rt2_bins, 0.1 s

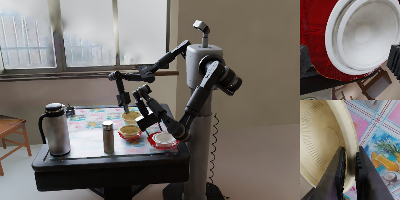R 545 -38 125, -21 35 -91, 42 -81 -41, 9. L 376 277 109, -42 -6 -91, -89 -17 42, 80. Camera 567 1775 878, -10 -93 -34, -99 11 0

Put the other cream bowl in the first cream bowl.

0 131 144 131 127 127 119 239 128 128 128 128 128 128 0
